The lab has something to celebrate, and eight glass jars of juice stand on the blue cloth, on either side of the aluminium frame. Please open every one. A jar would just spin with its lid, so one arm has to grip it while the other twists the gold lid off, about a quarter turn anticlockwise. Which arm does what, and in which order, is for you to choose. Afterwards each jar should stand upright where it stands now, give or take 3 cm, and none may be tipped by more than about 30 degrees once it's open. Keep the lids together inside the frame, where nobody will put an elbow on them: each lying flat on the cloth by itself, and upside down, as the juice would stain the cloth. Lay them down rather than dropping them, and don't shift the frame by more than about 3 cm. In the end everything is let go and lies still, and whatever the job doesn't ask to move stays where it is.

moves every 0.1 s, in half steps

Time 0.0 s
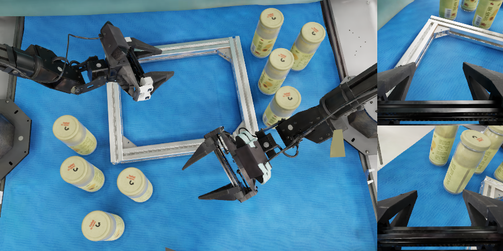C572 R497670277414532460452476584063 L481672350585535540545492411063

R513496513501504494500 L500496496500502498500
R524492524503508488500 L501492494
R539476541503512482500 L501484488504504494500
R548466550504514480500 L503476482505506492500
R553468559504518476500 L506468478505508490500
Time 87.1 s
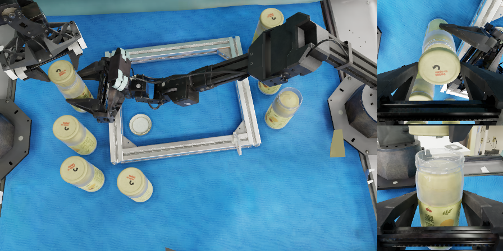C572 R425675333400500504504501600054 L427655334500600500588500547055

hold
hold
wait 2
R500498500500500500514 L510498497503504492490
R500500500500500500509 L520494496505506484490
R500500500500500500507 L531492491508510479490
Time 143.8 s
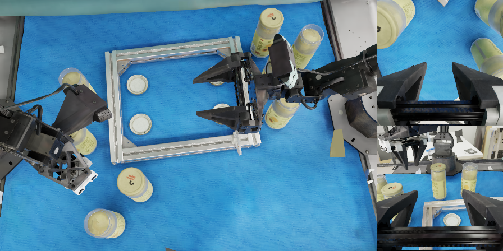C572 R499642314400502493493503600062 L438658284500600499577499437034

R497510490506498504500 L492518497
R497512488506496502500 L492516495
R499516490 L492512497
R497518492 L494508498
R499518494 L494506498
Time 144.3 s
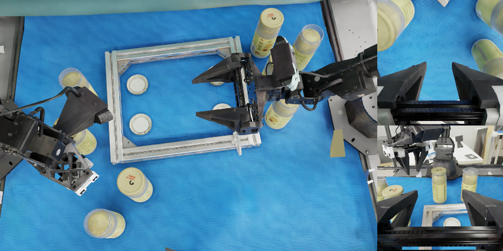C572 R499641313400499492492501600062 L438660284500600499577499437034

R499518494 L492504497
R499518494 L492504497
R499514494 L492504499
R498508496 L494504498
R500504496
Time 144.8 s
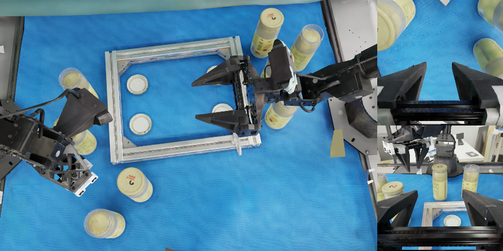C572 R499643312400500491491501600062 L438661283500600499577500436034

hold
hold
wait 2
L500498500500500500529
L500498500500500500529
L500498500500500500517
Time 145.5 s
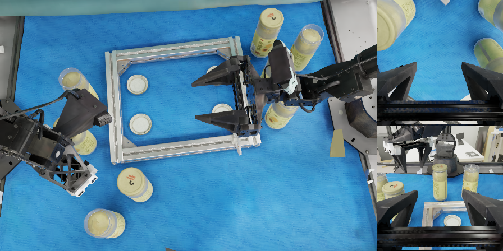C572 R499643312400500491491500600062 L437661283499600500577500436061

L500496500
L500480500
L502464498498500496500
L502456526502504496500
L497458554504506496500
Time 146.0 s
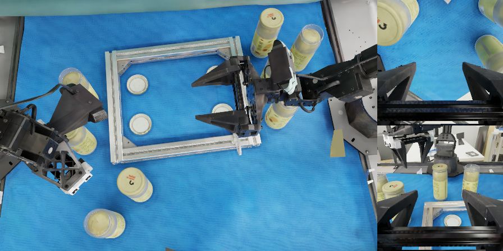C572 R499643312400501491491500600062 L436657284500600500576500435062

L499468560506504499500
L500476570506504499500
L495482578506508501500
L493486588506508501500
L488494589504508502500
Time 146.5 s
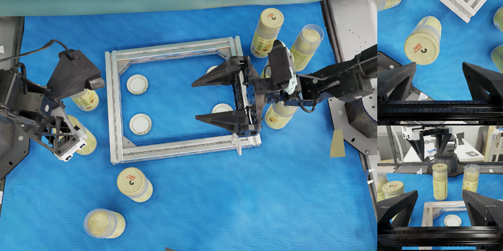C572 R499643312400501491491500600062 L435652301500600505569503428062

L486498589502510502500
L487502581502510502500
L487504581500512502500
L487506581498516502500
L489506563498512502500
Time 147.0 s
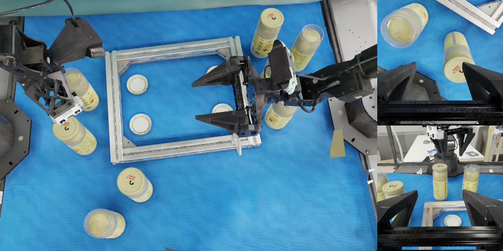C572 R499643312400501491491500600062 L432652317500600505560504420062

L489506555496510502500
L492504547494514499500
L494506544494510499500
L495508540496508502500
L497506534496510502500
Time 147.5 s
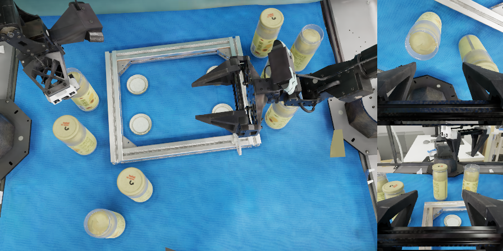C572 R499643312400501491491500600062 L431653326500600503552502414062

L499504530494508499500
L500504526496506500500
L502502524496504498500
L502500522498504498500
L502500524498504498500
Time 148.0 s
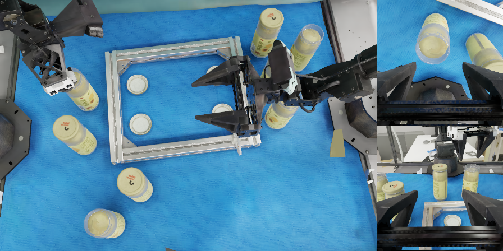C572 R499643312400501491491500600062 L429654331499600500545501411062

L504500522
L505498516
L507496513
L507496509
L507496509
L507496509
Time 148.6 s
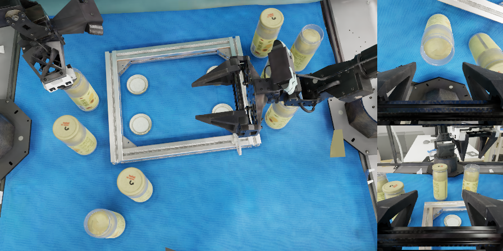C572 R499643312400501491491500600062 L429654333499600500544500410062

L507496509
L505496506
L504498504
hold
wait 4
L494518499
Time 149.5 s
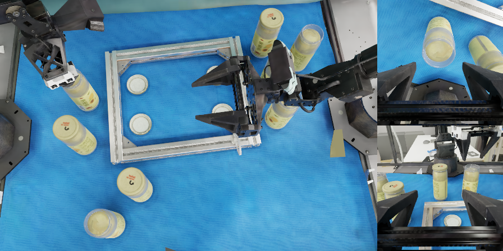C572 R499643312400501491491500600062 L430654334501600500544500410062

L490534499500502502500
L486550497
L486554495
L490540497
L490534495
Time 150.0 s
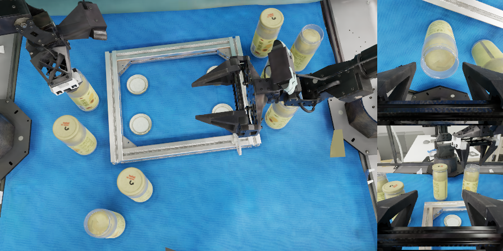C572 R499643312400501491491500600062 L429661334501600500544500410062

L490534497
L490526497
L490518495
L490510497
L490510495
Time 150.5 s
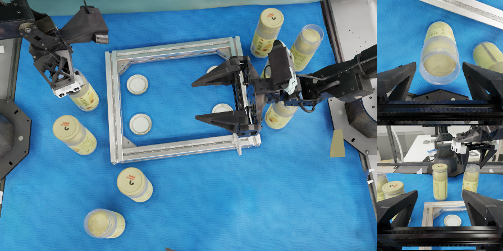C572 R499643312400501491491500600062 L429664334501600500544500410062

L488510495
L490508497
L492506497
L494502498
L496502500
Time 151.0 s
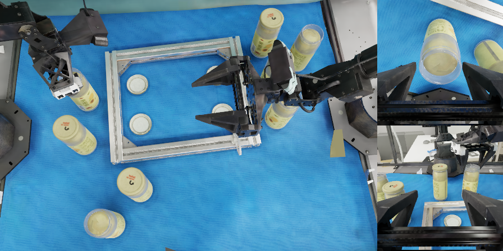C572 R499643312400501491491500600062 L428665334500600500544500410062

hold
hold
L502498500500500500471
L504496500500498498471
L504498500500498498484
